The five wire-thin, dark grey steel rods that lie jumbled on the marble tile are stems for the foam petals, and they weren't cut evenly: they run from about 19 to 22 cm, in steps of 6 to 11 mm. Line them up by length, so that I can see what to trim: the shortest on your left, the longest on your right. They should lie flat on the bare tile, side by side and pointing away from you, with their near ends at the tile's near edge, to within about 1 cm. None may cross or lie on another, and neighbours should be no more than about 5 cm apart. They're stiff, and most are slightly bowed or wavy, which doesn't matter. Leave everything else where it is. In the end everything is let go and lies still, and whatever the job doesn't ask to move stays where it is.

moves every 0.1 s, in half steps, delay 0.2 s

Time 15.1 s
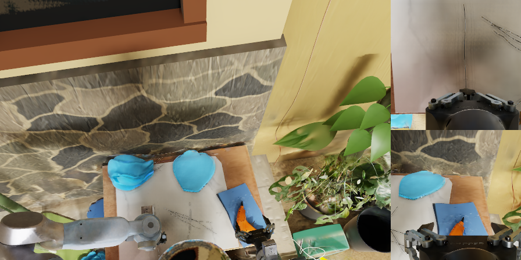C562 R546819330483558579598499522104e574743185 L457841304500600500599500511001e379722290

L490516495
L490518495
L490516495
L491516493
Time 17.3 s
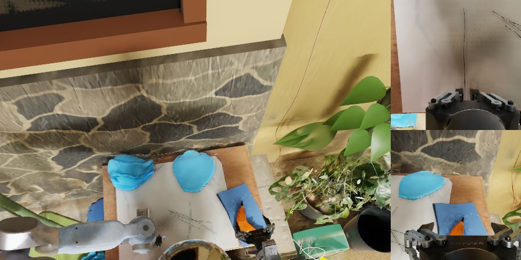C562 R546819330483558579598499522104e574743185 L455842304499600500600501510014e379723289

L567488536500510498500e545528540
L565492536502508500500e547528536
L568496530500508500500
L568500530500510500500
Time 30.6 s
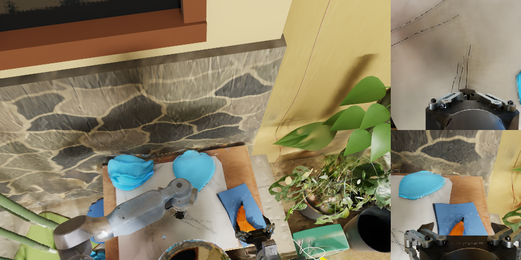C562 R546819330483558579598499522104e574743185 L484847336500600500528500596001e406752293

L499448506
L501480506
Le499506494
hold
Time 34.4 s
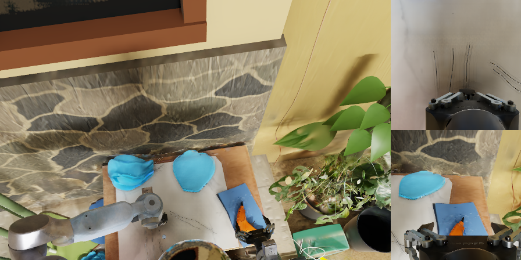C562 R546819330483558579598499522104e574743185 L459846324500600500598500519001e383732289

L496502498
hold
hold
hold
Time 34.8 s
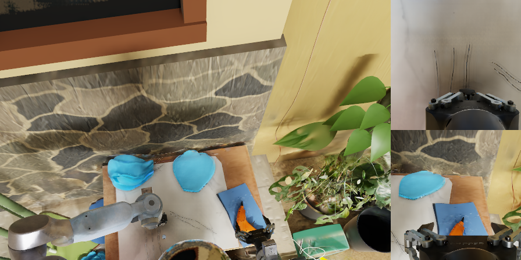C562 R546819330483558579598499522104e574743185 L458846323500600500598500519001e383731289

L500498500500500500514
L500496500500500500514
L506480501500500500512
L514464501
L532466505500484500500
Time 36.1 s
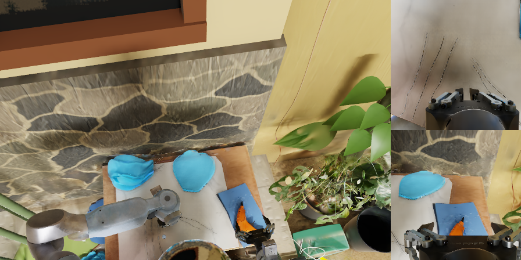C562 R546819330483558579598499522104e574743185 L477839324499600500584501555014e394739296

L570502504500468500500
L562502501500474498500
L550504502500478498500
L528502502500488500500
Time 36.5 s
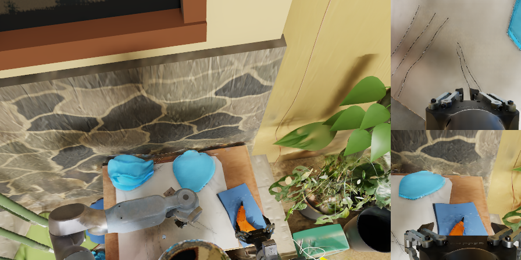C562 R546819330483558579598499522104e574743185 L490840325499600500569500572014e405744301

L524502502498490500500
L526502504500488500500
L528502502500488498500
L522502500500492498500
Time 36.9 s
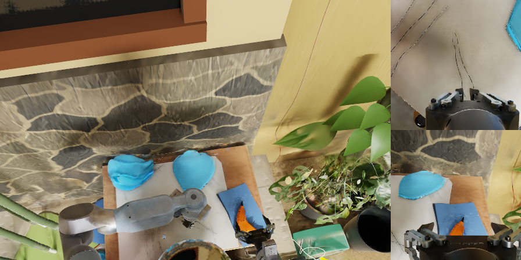C562 R546819330483558579598499522104e574743185 L495840326499600500562501578014e410747302

L518502502500492500500
L522500502500492500500
L520500502500492498500
L518500502500494498500
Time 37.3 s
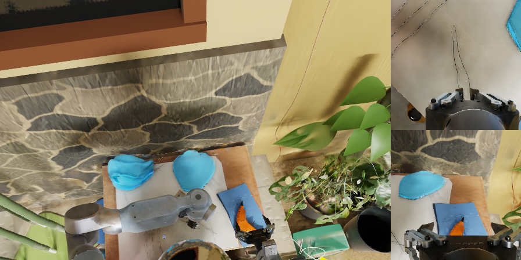C562 R546819330483558579598499522104e574743185 L499841326499600500558501582014e413748302

L514500501
L510498501
L504498502
L504498502
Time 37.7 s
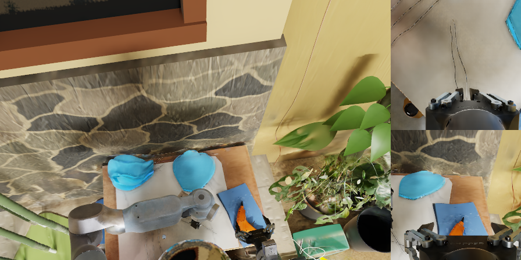C562 R546819330483558579598499522104e574743185 L501842325499600500556500583014e415749302

L504498502
L504498502
L504498500
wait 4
L502508500
L502516500
L500518498
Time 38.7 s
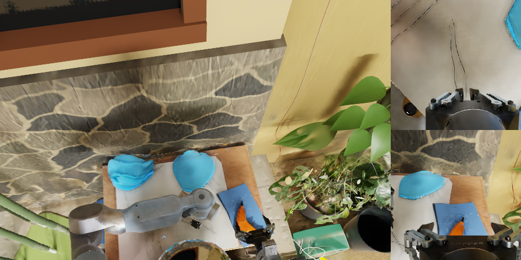C562 R546819330483558579598499522104e574743185 L502842326500600500555500583014e415750302

L500516498
L500516500
L498518500
L496516498
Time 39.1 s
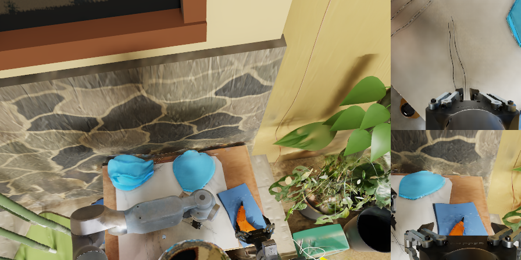C562 R546819330483558579598499522104e574743185 L502845326500600500555500584014e416751301

L498510498
L498504498
hold
hold
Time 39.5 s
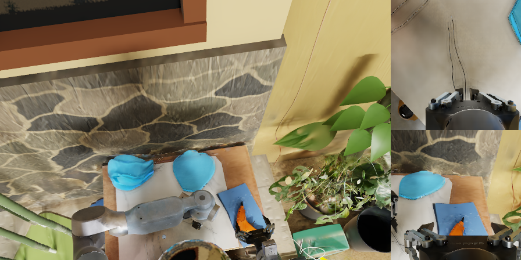C562 R546819330483558579598499522104e574743185 L502846326500600500555500584014e417752301

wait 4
L500504498498500502486
L500508498498500502486
L498506498500500500493
L498504498
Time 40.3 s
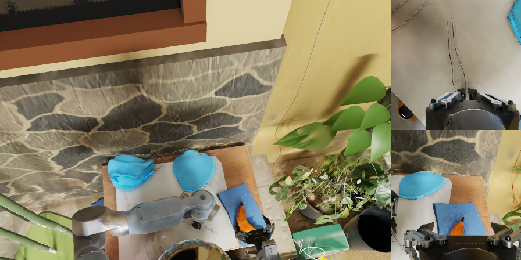C562 R546819330483558579598499522104e574743185 L502847326499600500555500583001e417752301

L496504498
L496504498
L496472498
L496438498
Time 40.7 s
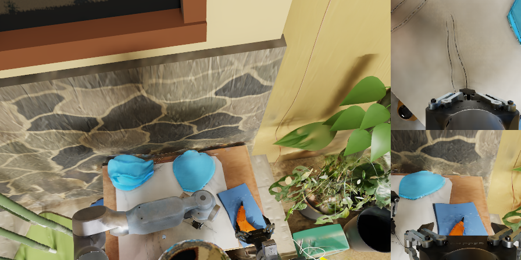C562 R546819330483558579598499522104e574743185 L502847326500600500555500583001e417751301

L502448504
L505478506
hold
hold
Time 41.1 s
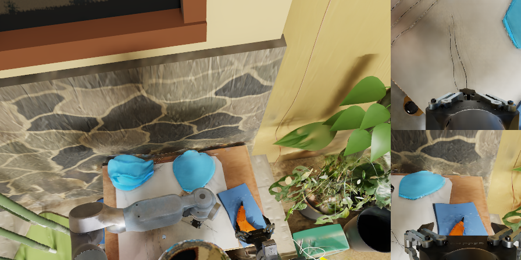C562 R546819330483558579598499522104e574743185 L502839326500600500556500583001e415748303

hold
L488494497498514500500
L477492492498530500500
L461492489500538500500
L455492482502538500500
L451494482502538500500
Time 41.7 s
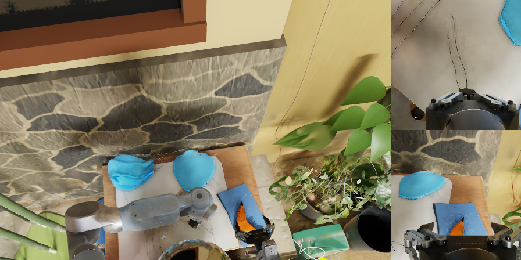C562 R546819330483558579598499522104e574743185 L499839325500600499567501574001e412746303

L455496482500538500500
L453498484500538500500e459458505
L453500484502536500500e461456505
L449502482502538502500
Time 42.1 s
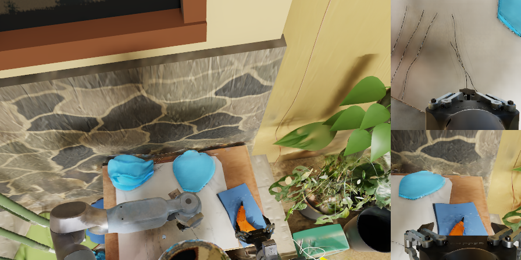C562 R546819330483558579598499522104e574743185 L488838320500600499587500550001e402740302

L451504482500538502500
L451506482500538500500
L451508484500538500500
L455512482500534500500
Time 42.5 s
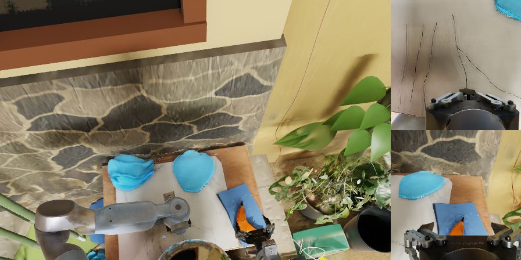C562 R546819330483558579598499522104e574743185 L479839317500600500597500524001e395733301

L463512487500528500500
L469510487500522502500
L482504494500512502500
L490508495
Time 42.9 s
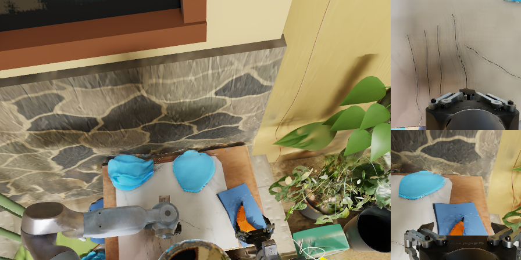C562 R546819330483558579598499522104e574743185 L471841313499600500600501503001e389729299

L494512499
L490516497
L492516497
L492516497
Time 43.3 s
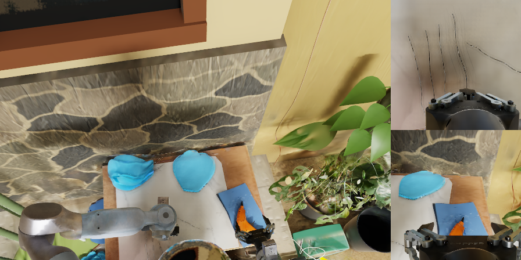C562 R546819330483558579598499522104e574743185 L469843313499600500600501502001e389729298

L492514497
L492512497
L494508499
L498502500
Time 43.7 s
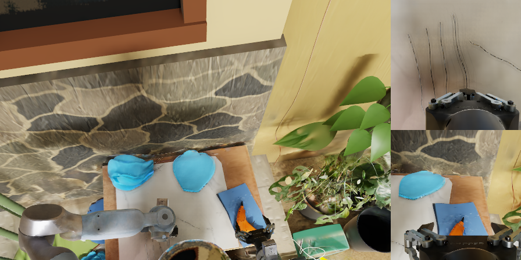C562 R546819330483558579598499522104e574743185 L468846312499600500600501502001e388729297

L498500502
L500500500
L500498500502500500514
L500496500502500500514
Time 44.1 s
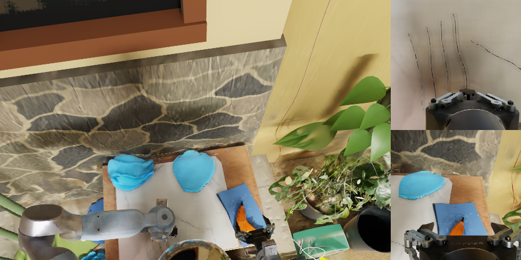C562 R546819330483558579598499522104e574743185 L468846312499600500600501502001e388730297

L504480502500500500511
L509466509
L515468515500486498500
L515480515502470498500
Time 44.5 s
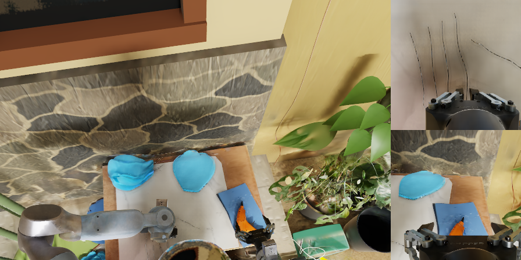C562 R546819330483558579598499522104e574743185 L468843312499600500600501502014e388729297

L517488515502464498500
L523490514500464498500
L525492518500466500500
L524494520500466500500
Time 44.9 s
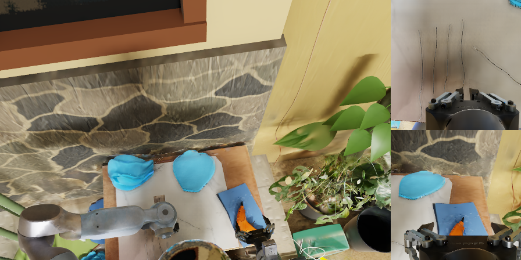C562 R546819330483558579598499522104e574743185 L470840315499600500597501522014e389730297

L524494520500464498500
L524494520500464498500
L523496518500464500500
L525498518502464500500
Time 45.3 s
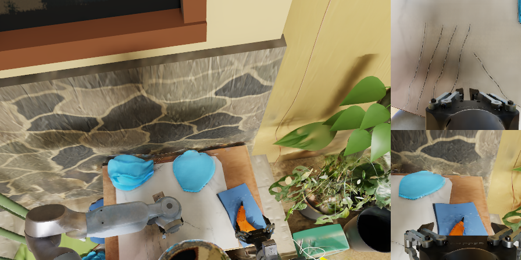C562 R546819330483558579598499522104e574743185 L475839319499600500587501550014e392734298

L525500518502464498500
L525500516500464498500
L523502518500464500500
L523502518500466500500
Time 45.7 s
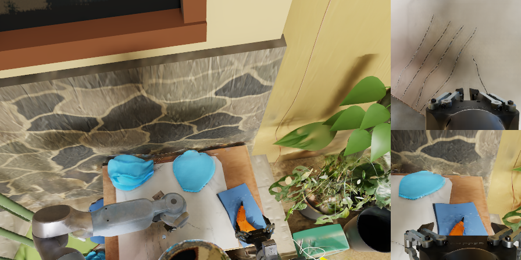C562 R546819330483558579598499522104e574743185 L479839322499600500571500571014e395738298

L521502516500468498500e519538486
L519502514500472498500e518538481
L519504510498476498500
L517504511500478500500
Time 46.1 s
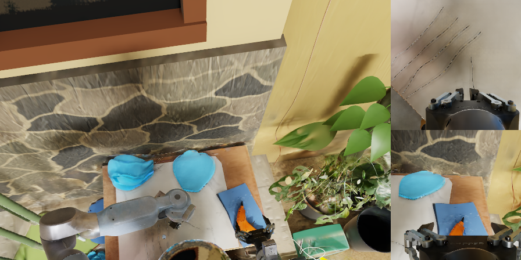C562 R546819330483558579598499522104e574743185 L482840325499600500553500585014e399743297

L513504511500480500500
L513504509500482498500e515526487
L511504509500482498500e515526485
L510502503500490500500
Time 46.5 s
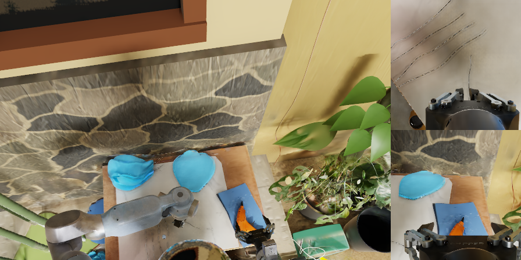C562 R546819330483558579598499522104e574743185 L484841328499600500541500591014e402747295

L508500503
L506498502
hold
hold
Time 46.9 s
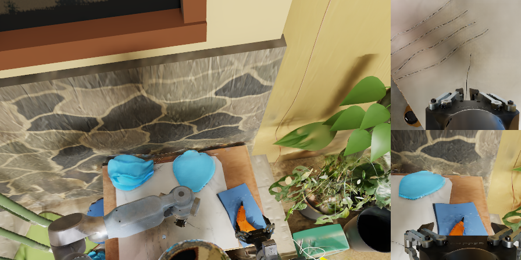C562 R546819330483558579598499522104e574743185 L485841328499600500536501593014e403749294

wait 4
L500510500
L498516502500502498500
L498520500
L496518498
L498516498
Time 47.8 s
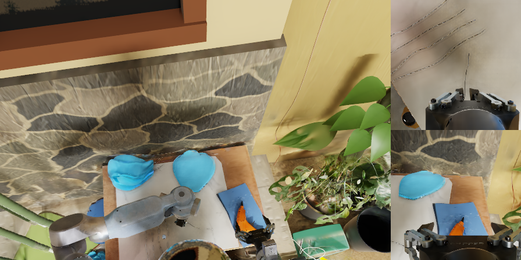C562 R546819330483558579598499522104e574743185 L485843328500600500538500593014e403750294

L500514498
L502514498
L502508500e507514489
Le505512490
